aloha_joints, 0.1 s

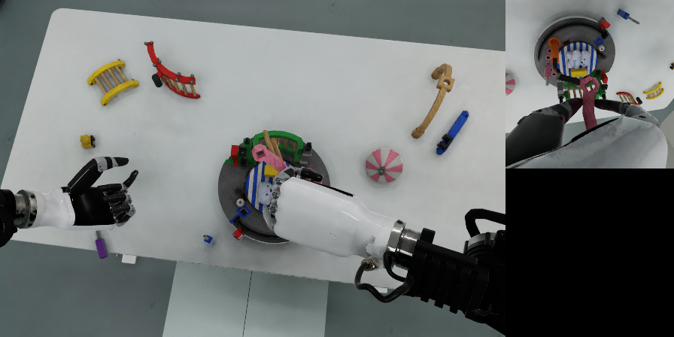R joints 116 -56 -21 128 -118 -3 5, 297 -38 224, 30 23 -93, -6 97 23, 11, tips -25 138 199, -32 169 214, -39 127 163, -60 130 156, -82 134 150. L joints -120 69 68 -108 -89 6 28, 357 237 148, 84 -53 -12, -22 -13 -97, 34, tips 28 112 189, 30 182 200, 37 127 148, 58 132 142, 80 136 135. Camera 184 -1 773, 29 4 -96, 9 -100 -1
[-2.091, 1.200, 1.188, -1.883, -1.551, 0.103, 0.494, 0.38, 0.028, 0.112, 0.189, 0.030, 0.182, 0.200, 0.037, 0.127, 0.148, 0.058, 0.132, 0.142, 0.080, 0.136, 0.135, 2.026, -0.986, -0.360, 2.240, -2.066, -0.060, 0.086, 0.12, -0.025, 0.138, 0.199, -0.032, 0.169, 0.214, -0.039, 0.127, 0.163, -0.060, 0.130, 0.156, -0.082, 0.134, 0.150]

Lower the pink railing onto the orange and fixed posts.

[-2.091, 1.200, 1.188, -1.883, -1.551, 0.103, 0.494, 0.43, 0.028, 0.113, 0.189, 0.030, 0.182, 0.200, 0.037, 0.127, 0.148, 0.058, 0.132, 0.142, 0.080, 0.136, 0.135, 2.017, -0.985, -0.350, 2.232, -2.058, -0.045, 0.097, 0.00, -0.025, 0.138, 0.199, -0.032, 0.169, 0.214, -0.039, 0.127, 0.163, -0.060, 0.130, 0.156, -0.082, 0.134, 0.150]
